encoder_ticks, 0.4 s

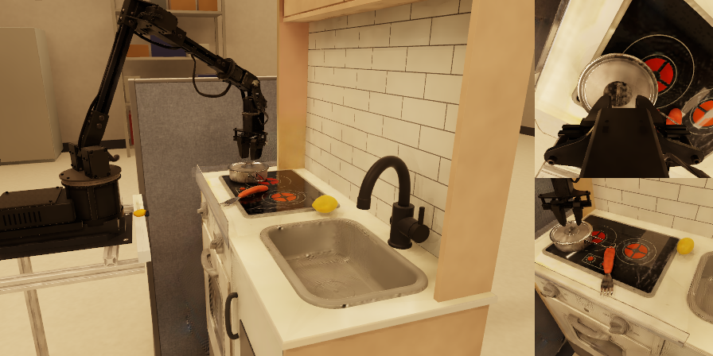R joints 25 25 3 3 62 -9, 330 152 66, -1 -1 -100, 53 -85 0, 27. Camera 74 -732 287, 30 91 -29, 95 -32 0
2331,2328,2081,2077,2752,1943,27

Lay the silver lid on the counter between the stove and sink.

2338,2330,2081,2082,2751,1960,26
